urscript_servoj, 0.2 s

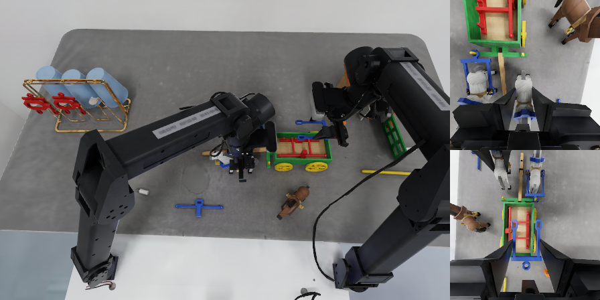R joints 3 106 92 -73 -21 -89, 352 -233 127, -1 35 -94, 100 3 0, 51. L joints -49 122 104 -63 6 38, 277 -48 75, 0 -17 -98, -100 -4 1, 30. Camera 3 -16 717, 43 3 -90, 3 -100 -2
servoj([0.0479, 1.8576, 1.5986, -1.2788, -0.3614, -1.5603]) # right
rq_move(112) # right
servoj([-0.8521, 2.1332, 1.8071, -1.0947, 0.1025, 0.6701]) # left
rq_move(172) # left

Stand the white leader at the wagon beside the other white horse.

rq_move(140) # right
servoj([-0.8552, 2.1423, 1.8228, -1.0868, 0.1059, 0.6854]) # left
rq_move(208) # left
